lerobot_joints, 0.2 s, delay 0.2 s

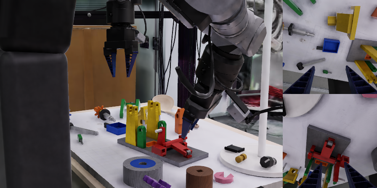R joints -33 -47 48 -91 -75 59 -1, 302 -114 87, -1 43 -90, -84 -49 -22, 43. L joints -26 59 -27 -112 66 90 26, 295 251 177, -1 -12 -99, 39 -91 10, 58. Camera -261 -909 385, 47 86 -21, 88 -48 0
{"right_j1.pos": -33.3, "right_j2.pos": -47.4, "right_j3.pos": 47.7, "right_j4.pos": -91.4, "right_j5.pos": -75.5, "right_j6.pos": 59.0, "right_j7.pos": -0.9, "right_grip.pos": 41, "left_j1.pos": -26.2, "left_j2.pos": 59.0, "left_j3.pos": -26.8, "left_j4.pos": -111.7, "left_j5.pos": 66.4, "left_j6.pos": 90.2, "left_j7.pos": 25.7, "left_grip.pos": 56}

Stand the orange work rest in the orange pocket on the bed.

{"right_j1.pos": -32.0, "right_j2.pos": -50.9, "right_j3.pos": 47.4, "right_j4.pos": -96.0, "right_j5.pos": -74.9, "right_j6.pos": 58.0, "right_j7.pos": -5.5, "right_grip.pos": 41, "left_j1.pos": -30.0, "left_j2.pos": 56.9, "left_j3.pos": -29.5, "left_j4.pos": -107.6, "left_j5.pos": 66.6, "left_j6.pos": 89.1, "left_j7.pos": 19.7, "left_grip.pos": 56}
